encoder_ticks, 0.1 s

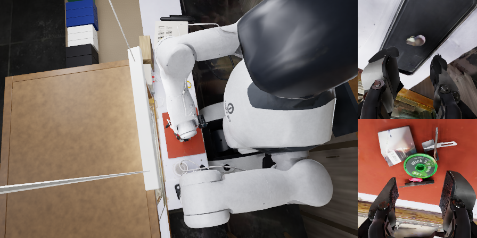R joints 21 -101 -58 -100 -83 -34 2, 268 -26 45, 1 -4 -100, -19 98 -5, 56. L joints 150 93 -86 -116 49 9 1, 270 267 62, 0 0 -100, -65 76 0, 36. Camera 318 149 1094, -4 -24 -97, -99 16 0
2282,901,1390,907,1109,1660,2071,56,3750,3110,1074,729,2604,2146,2056,36

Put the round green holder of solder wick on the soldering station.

2219,917,1391,943,1070,1639,2078,56,3750,3110,1074,729,2604,2146,2056,36
